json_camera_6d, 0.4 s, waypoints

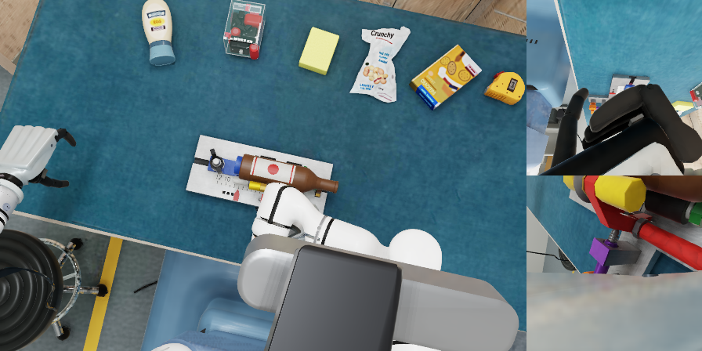R 36 120 1061, -73 8 68, 68 -7 73, 0, tips -28 93 128, -33 108 127, -30 80 72, -46 83 67, -64 89 60. L -382 -24 958, 57 21 79, 9 -98 19, 70, tips 36 60 138, 39 143 136, 32 81 71, 49 85 65, 65 90 57. Camera 1125, 0 -19 -98
{"right": {"position": [0.036, 0.120, 1.061], "rotation": [-0.102, -0.995, 0.006, 0.679, -0.065, 0.732], "gripper": 0.000, "thumb": [-0.028, 0.093, 0.128], "index": [-0.033, 0.108, 0.127], "middle": [-0.030, 0.080, 0.072], "ring": [-0.046, 0.083, 0.067], "little": [-0.064, 0.089, 0.060]}, "left": {"position": [-0.382, -0.024, 0.958], "rotation": [-0.816, 0.039, 0.576, 0.090, -0.977, 0.194], "gripper": 0.070, "thumb": [0.036, 0.060, 0.138], "index": [0.039, 0.143, 0.136], "middle": [0.032, 0.081, 0.071], "ring": [0.049, 0.085, 0.065], "little": [0.065, 0.090, 0.057]}}

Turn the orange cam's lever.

{"right": {"position": [0.036, 0.139, 1.057], "rotation": [-0.102, -0.995, 0.006, 0.679, -0.065, 0.731], "gripper": 0.000, "thumb": [-0.028, 0.093, 0.128], "index": [-0.033, 0.108, 0.127], "middle": [-0.030, 0.080, 0.072], "ring": [-0.046, 0.083, 0.067], "little": [-0.064, 0.089, 0.060]}, "left": {"position": [-0.382, -0.023, 0.958], "rotation": [-0.817, 0.044, 0.575, 0.084, -0.977, 0.195], "gripper": 0.076, "thumb": [0.035, 0.061, 0.138], "index": [0.039, 0.141, 0.136], "middle": [0.032, 0.081, 0.071], "ring": [0.049, 0.085, 0.065], "little": [0.065, 0.090, 0.057]}}
